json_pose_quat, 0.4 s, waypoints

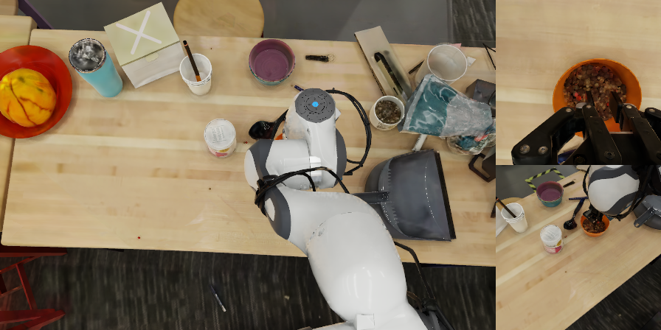R 568 31 68, -1 1 -100, -1 100 1, 25. Camera 303 148 1130, 22 0 -98, -1 -100 0
{"arm": {"position": [0.568, 0.031, 0.068], "rotation": [0.005, 0.005, -1.000, -0.003], "gripper": 0.025}}

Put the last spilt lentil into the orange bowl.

{"arm": {"position": [0.514, 0.187, 0.099], "rotation": [0.003, 0.002, -1.000, 0.003], "gripper": 0.024}}
